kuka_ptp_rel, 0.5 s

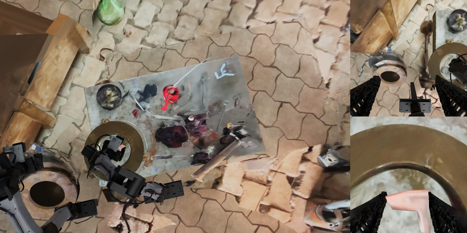R joints 48 112 65 -42 33 87, 287 -44 16, 41 -36 -84, -64 -77 1, 71. L joints 13 78 98 -84 5 11, 277 281 306, 45 2 -89, 1 -100 -2, 94. Camera 117 -317 1457, 18 -4 -98, -21 -98 0

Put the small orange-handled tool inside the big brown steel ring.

R: PTP_REL {A1 -0.04, A2 -1.86, A3 1.05, A4 -2.11, A5 -0.38, A6 -0.61}
R: GRIP(84.6)
L: GRIP(94.0)
